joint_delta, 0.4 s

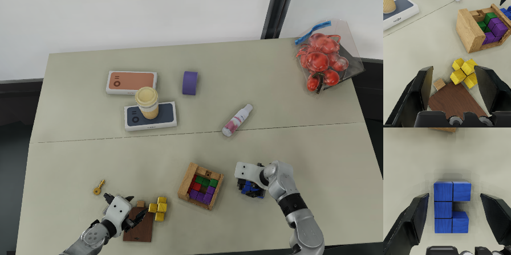R joints -71 -55 69 28 24 27 63, 339 -164 37, 7 35 -93, 98 -21 0, 61. L joints -27 115 -65 -37 -79 -19 -6, 251 164 120, 67 -53 -53, -61 -79 2, 50. Camera 48 -8 1058, 43 3 -90, 3 -100 -2

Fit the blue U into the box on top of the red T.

R516530506531494486482501
